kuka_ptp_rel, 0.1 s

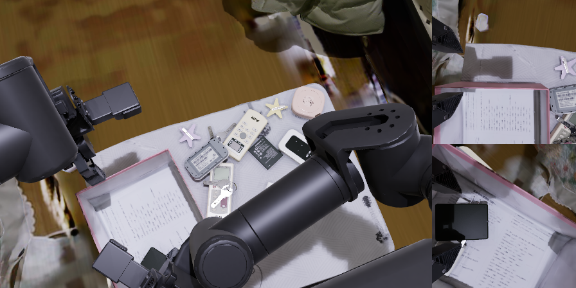R joints -55 -5 103 -104 -118 22 -78, 188 153 82, 21 18 -96, 66 -75 0, 71. L joints -90 46 -107 -111 40 70 -37, 417 220 153, -1 0 -100, -98 -19 1, 58. Camera 159 55 905, 29 -9 -95, -29 -96 0

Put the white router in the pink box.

R: PTP_REL {A1 0.07, A2 0.03, A3 0.08, A4 0.13, A5 0.06, A6 -0.01, A7 0.06}
R: GRIP(71.3)
L: GRIP(59.0)
